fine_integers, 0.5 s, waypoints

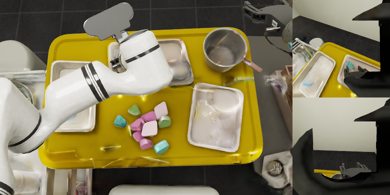R 521 -225 179, 81 13 -58, 15 -99 -2, 62. L 461 98 48, 42 21 -89, 46 -89 1, 48. Camera 164 4 700, 27 6 -96, 0 -100 -6
52074,-22458,17938,-27092,-1950,-14028,6200,46107,9822,4752,-28633,-7067,-7093,4804

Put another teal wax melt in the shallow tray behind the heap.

52074,-22457,17938,-27092,-1950,-14028,6200,46306,10223,5752,-28586,-7060,-7073,4789
